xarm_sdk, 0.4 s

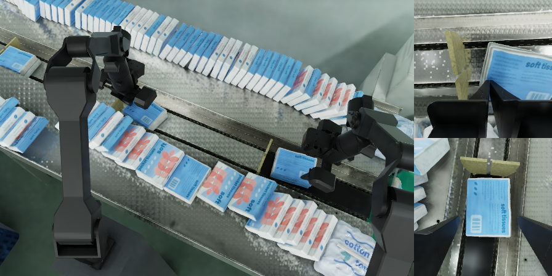R 430 -106 81, -8 40 -91, 99 12 -3, 86. L 404 445 51, -2 -1 -100, -4 -100 1, 0. Camera -1 -13 864, 43 21 -88, 43 -90 0
right.set_servo_cartesian([430.0, -106.0, 80.9, -178.1, -23.8, 96.3])
right.set_gripper_position(850)
left.set_servo_cartesian([404.5, 445.0, 51.5, 179.6, 1.0, -2.3])
left.set_gripper_position(0)

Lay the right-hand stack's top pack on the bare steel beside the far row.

right.set_servo_cartesian([430.9, -105.3, 74.0, -178.1, -23.8, 96.2])
left.set_servo_cartesian([403.9, 442.8, 55.6, 178.8, 1.4, -2.3])
